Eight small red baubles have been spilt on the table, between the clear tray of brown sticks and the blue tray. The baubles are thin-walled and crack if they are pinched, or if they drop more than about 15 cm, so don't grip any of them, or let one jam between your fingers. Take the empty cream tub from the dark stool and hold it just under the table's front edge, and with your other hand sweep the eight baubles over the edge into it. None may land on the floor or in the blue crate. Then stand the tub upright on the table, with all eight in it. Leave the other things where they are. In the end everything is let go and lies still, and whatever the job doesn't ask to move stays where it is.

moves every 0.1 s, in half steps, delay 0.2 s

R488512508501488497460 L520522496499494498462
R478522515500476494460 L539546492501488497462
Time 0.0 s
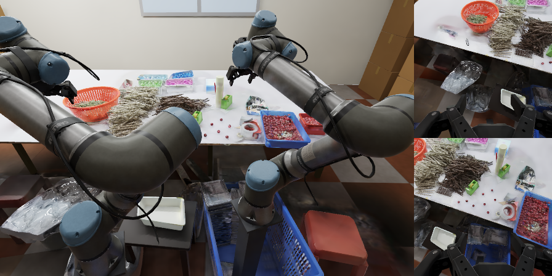C535 R539596490485588545595499532087 L367594433484587547595501531087

R459542530501456489460 L572582488501478496463
R451552537501446485460 L588600485502472493480
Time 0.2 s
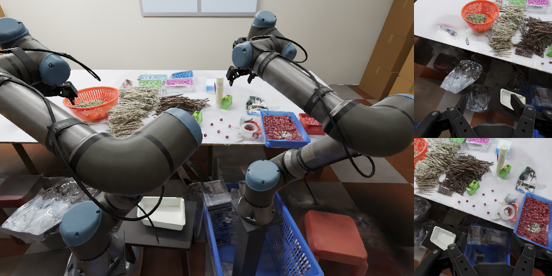C535 R538598491484588545593498537071 L370597432483587546594500534071

R440562542503436482460 L601614483501468491500
R440562542503434482464 L601616481501466491500
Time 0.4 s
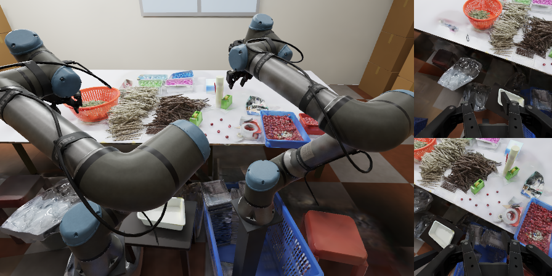C535 R533602495480588542585494552046 L378606431481587545591498541050

R438564543501432483478 L603618480499466492500
R439564545501432483493 L605618479501466491500
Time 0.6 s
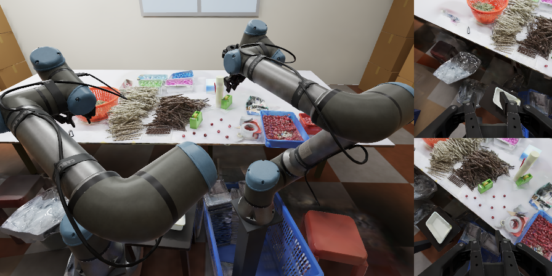C535 R527608498477589539572489568017 L387617429479587544586495551050

R438564543501434483500 L605618479502468493500
R439562545503434484500 L605618479502468493500
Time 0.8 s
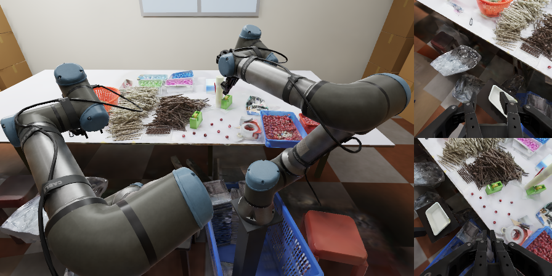C535 R520615503474591532550484585010 L399631427476588541578492562050

R439562545503434484500 L605618481499468492500
R437562545503432482500 L605620481501466491500
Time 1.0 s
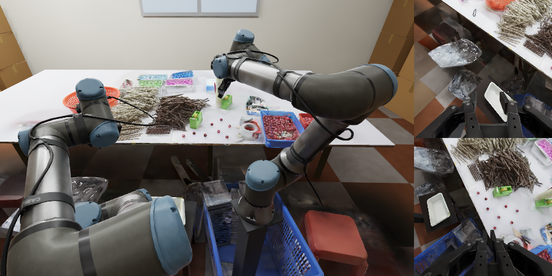C535 R516620506473592528536482592010 L406639426474588539573491568050

R436560543503432482500 L605620481501466491500
R436562543503432482500 L605620479501466491500
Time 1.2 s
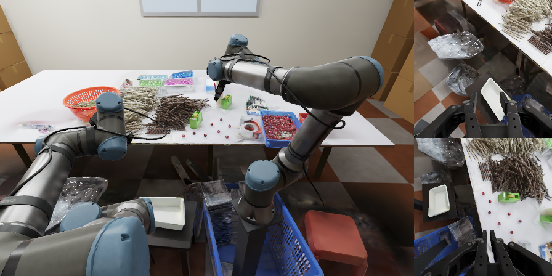C535 R509627511472593522509480598010 L418652424473589536563488577050

R436562543501432485500 L603620480499468492500
R436562543501432483500 L603620480499468492500
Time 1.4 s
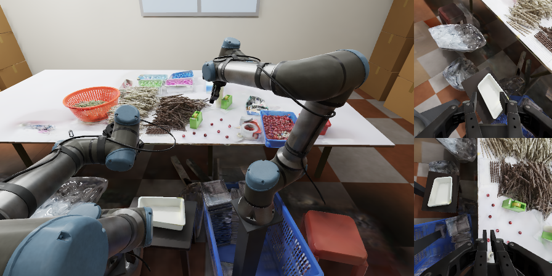C535 R504633515473595517486479597010 L428663422472590534554486583050

R438562543503432482500 L600624479500468494500
R438564543503432482500 L596626480502468493500
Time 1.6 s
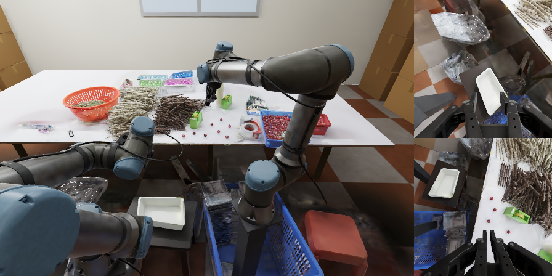C535 R498638519475596512465480591010 L437674420471591531545485588050

R439564545503432482500 L581636485502470493500
R439564545501432483500 L570642488500472494500
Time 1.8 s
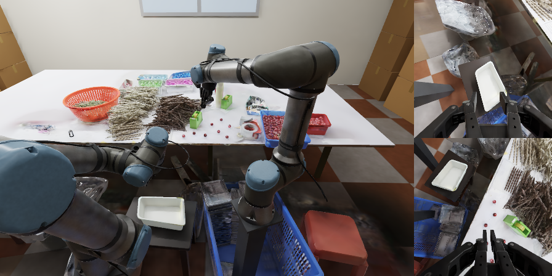C535 R494643522478597509450481584010 L444683419470591529538484591050

R439562545503434482500 L546652492500476494500
R439564545503434482500 L532656496500480494500
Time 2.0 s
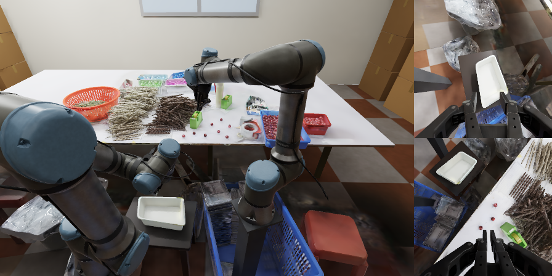C535 R487650528483598504428485568010 L452699418469592526527482595050

R438564543503432482500 L504658501501486496500
R438564543501432483500 L491658505499488498500
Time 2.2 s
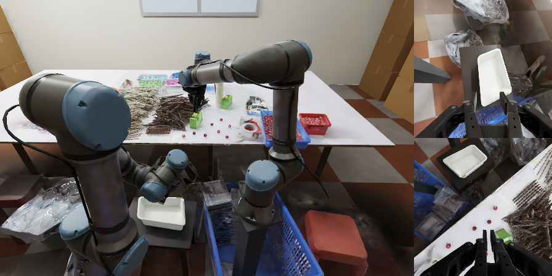C535 R483654531486599502418487555010 L454710418469592525522482596050

R442558542501436485500 L471650507500494500500
R446556540501442485500 L461642510
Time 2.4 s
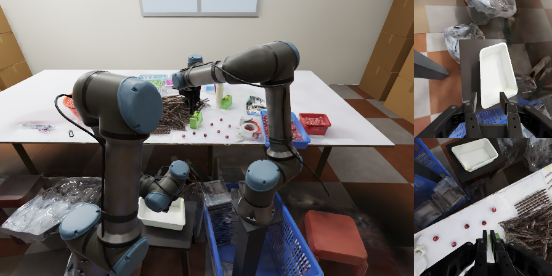C535 R477660534491600500407492536010 L453724418469592524519481596050

R459542530503454489500 L461608510
R467532523501466491500 L469582508
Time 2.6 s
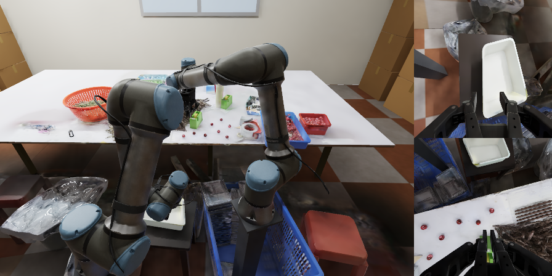C535 R471666539497600500401497514010 L449740419469592523517481597050

R484516509501482496500 L485538505
R491508505499492498500 L494518502
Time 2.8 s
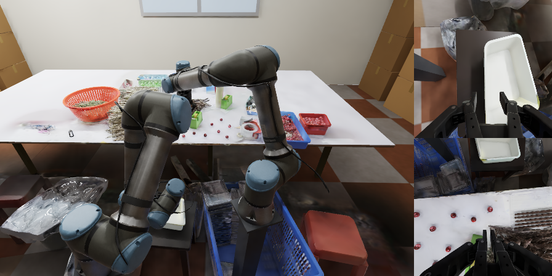C535 R469669541499600500400499504010 L446746420469592523517481597050

hold
hold
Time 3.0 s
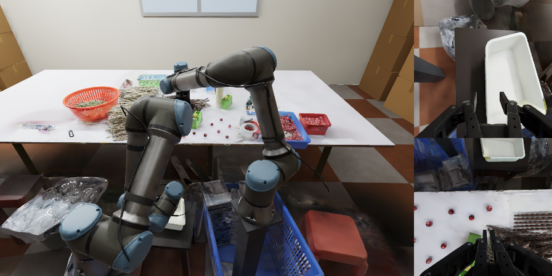C535 R468669541500600500400500503010 L446747420469592523517482597050

hold
hold
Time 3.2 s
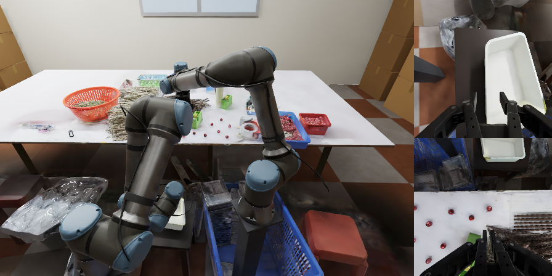C535 R468669541500600500400500502010 L446748420469592523517481597050

L494522506499498498500
L487544512
L480564517498498501500
L480564517
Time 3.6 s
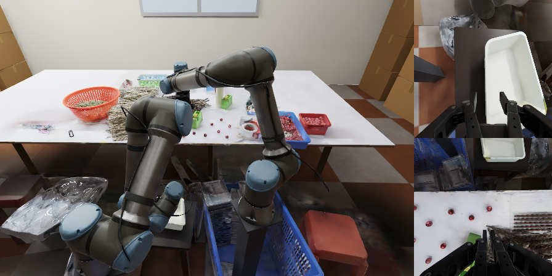C535 R468669541500600500400500502010 L445752421469592523516482597050

L480560515
L481554512
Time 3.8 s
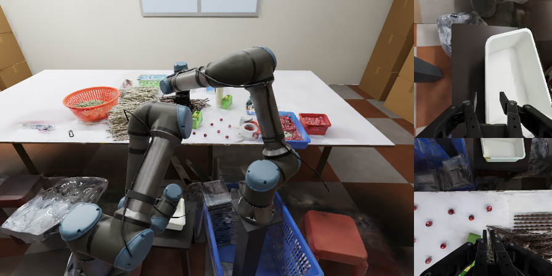C535 R468669541500600500400500502010 L444757423469592522516482597050

L488532508
L495514504
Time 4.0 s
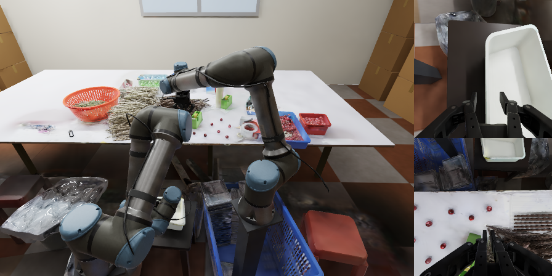C535 R468669541500600500400500502010 L442762424469592522516482597050

hold
hold
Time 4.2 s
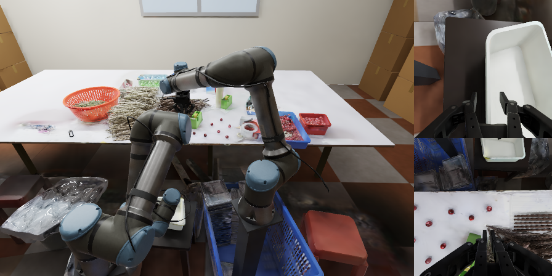C535 R468669541500600500400500502010 L441763424469592522516482597050

L500500500500498500460
L500500500500498500460
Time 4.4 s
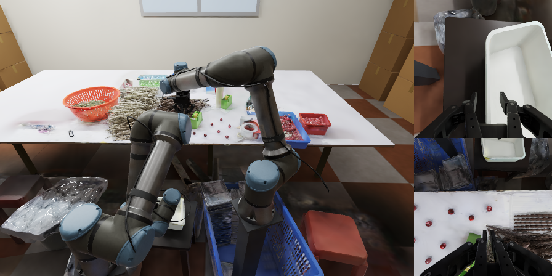C535 R468669541500600500400500502010 L441763424469592522516482597050

L500498500500498500460
L501498502502500499467
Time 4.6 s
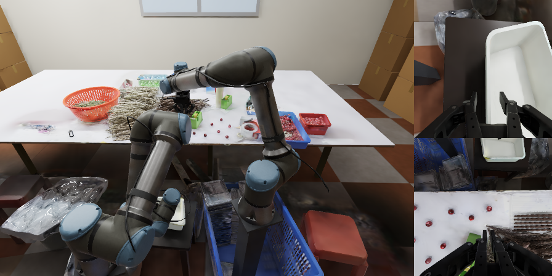C535 R468669541500600500400500502010 L441763424469592522516483597033

L501498502502500499483
L500500500500500500491
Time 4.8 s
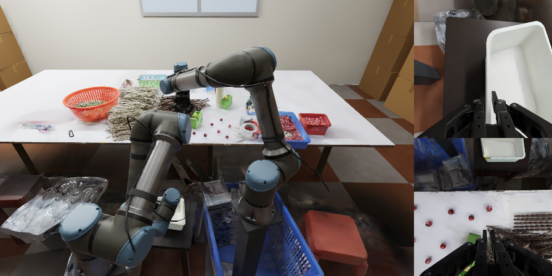C535 R468669541500600500400500502010 L441763424469592522516482597008

L501480502498500501493
L504460505500500500493
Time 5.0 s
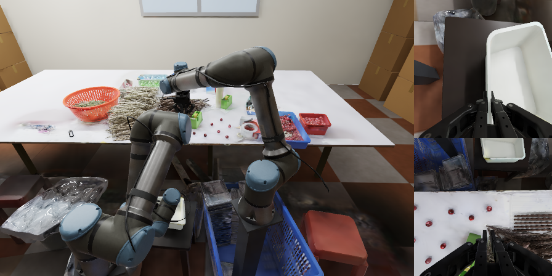C535 R468669541500600500400500502010 L441763424469592522516482597007

R500506500 L509418516502500499493
R500514500500498500500 L515396520
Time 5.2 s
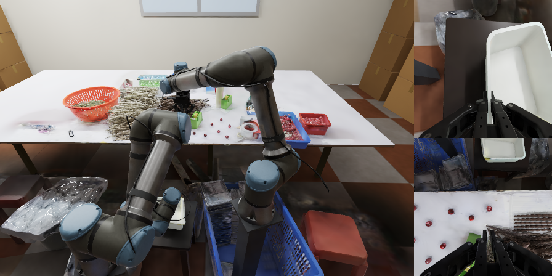C535 R468669541500600500400500502010 L442759425469592522516482597007

R500524500500494500500 L530380547
R502530499500492500500 L542386566504500499493
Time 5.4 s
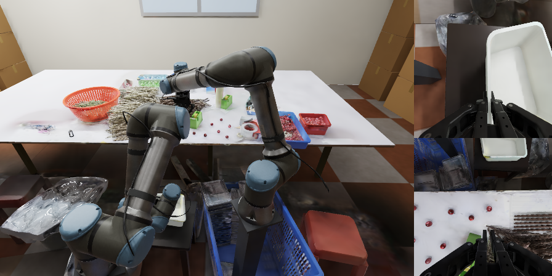C535 R468670541500600500400500501010 L443749427469592522516482597007

R502538499500492500500 L561412600508498499493
R502542499500490500500 L572438616510498499493
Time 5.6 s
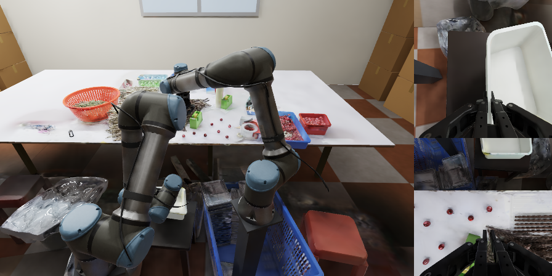C535 R468672541500600500400500499010 L446741432469592522516482597007

R502550499500488500500 L583460631511498501493
R500554500500488500500 L583464631510500499493
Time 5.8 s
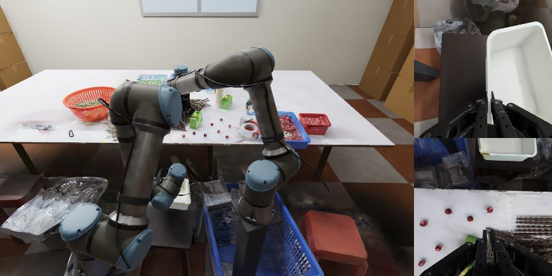C535 R468676541500600500400500497010 L452735442469592525515479597007

R499552498499490498500 L583468631512498498493
R497548499499490498500 L581470630512498498493
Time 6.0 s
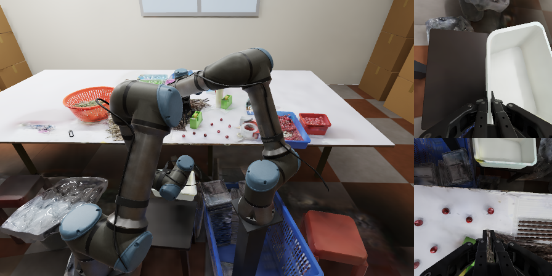C535 R468681541500600500400500492010 L460731453468591527515476596007

R491538499500492500500 L575472617508498499493
R485530500 L567472607
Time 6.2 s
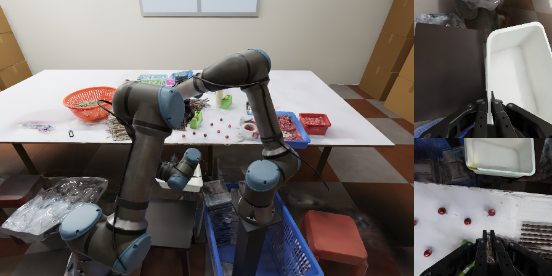C535 R468686541500600500401500489010 L469728468469590531514472595007

R481518500 L551476582
R483512499 L541480564
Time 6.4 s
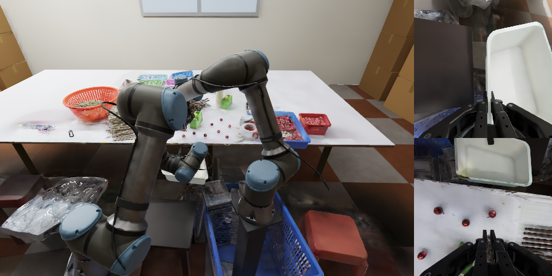C535 R466688541500600500401500488010 L475725477469590532514471595007

R487504500 L521490533
R496502499 L511496513
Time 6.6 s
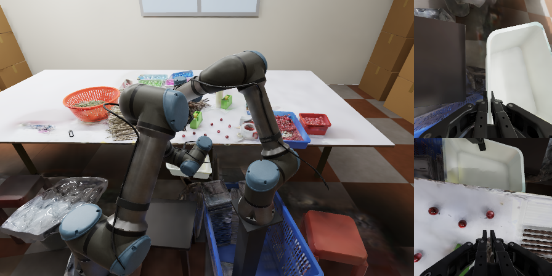C535 R465689541500600500401500488010 L478723483469590532514471595007

hold
hold
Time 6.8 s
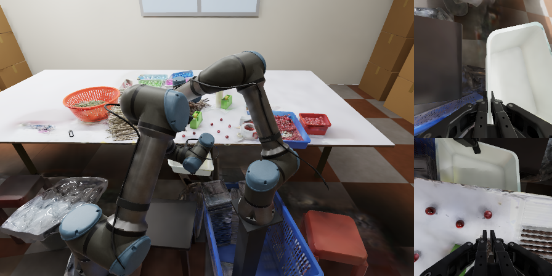C535 R465689541500600500401500488010 L479723483469590532514471595007

hold
R499518498500498500500
R501534496
R502536480
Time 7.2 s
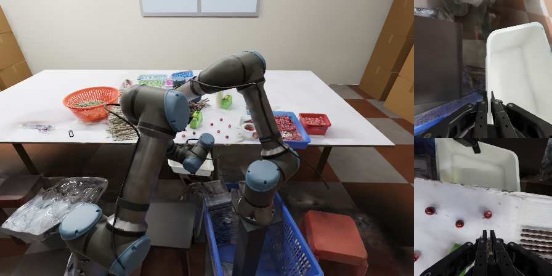C535 R465691541500600500401500487010 L479723483469590532514471595007

R504524467
R506510452
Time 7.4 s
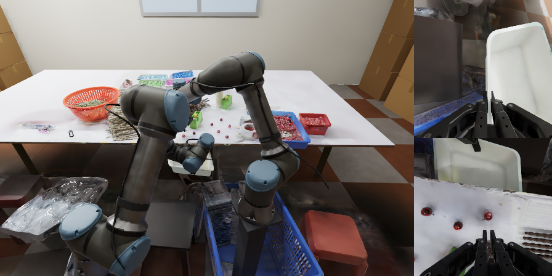C535 R465694539500600500401500487010 L479723483469590532514471595007

R506500446
R510496426
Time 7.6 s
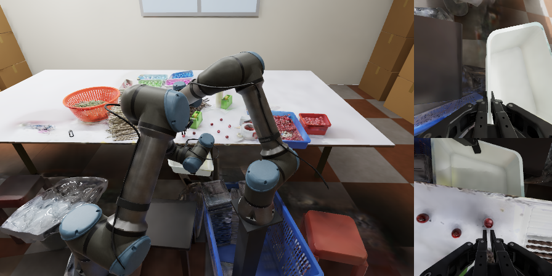C535 R465696535500600500401500487010 L479723483469590532514471595007

R511496410
R514488412
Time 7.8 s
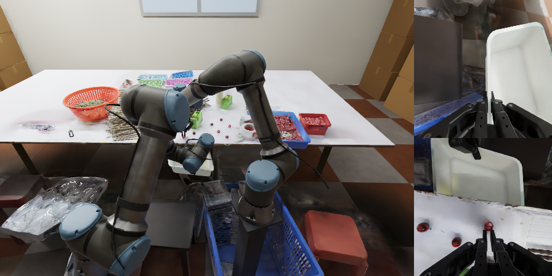C535 R466696530500600500401500487010 L479723483469590532514471595007

R513482422
R518462477501504504500
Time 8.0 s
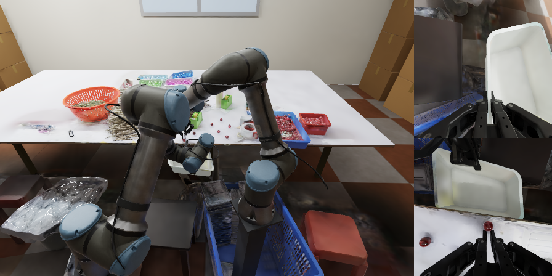C535 R468695520500600500401500487010 L479723483469590532514471595007

R522446524502508506500
R540458586501520516500
